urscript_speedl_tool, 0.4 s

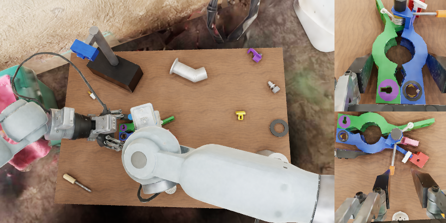R -110 803 128, -9 98 20, 97 4 25, 29. L -175 854 175, 76 64 4, 5 0 -100, 63. Camera 967, -11 96 26, 99 11 0

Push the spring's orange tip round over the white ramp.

speedl(in_tool([-0.004, -0.023, 0.004, -0.18, -0.07, 0.35]), a=5) # right
rq_move(184) # right
speedl(in_tool([0.000, 0.000, 0.000, 0.00, 0.00, 0.00]), a=5) # left
rq_move(131) # left
